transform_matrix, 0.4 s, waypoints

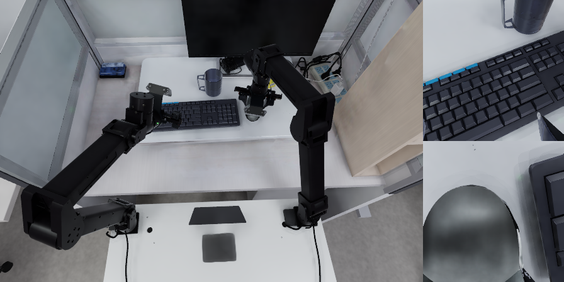R 410 -163 59, -1 -1 -100, 27 96 -1, 61. L 345 165 132, 73 -28 -62, -36 -93 0, 87. Camera -142 30 816, 47 -2 -88, -4 -100 0
right matrix: -0.963 0.269 -0.012 0.410 0.269 0.963 -0.008 -0.163 0.009 -0.011 -1.000 0.059; gripper: 0.061
left matrix: 0.583 -0.356 0.731 0.345 -0.221 -0.935 -0.279 0.165 0.782 0.001 -0.623 0.132; gripper: 0.087

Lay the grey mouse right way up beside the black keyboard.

right matrix: -0.999 -0.037 -0.017 0.421 -0.037 0.999 -0.003 -0.163 0.017 -0.002 -1.000 0.023; gripper: 0.048
left matrix: 0.582 -0.357 0.731 0.345 -0.223 -0.934 -0.280 0.165 0.782 0.000 -0.623 0.132
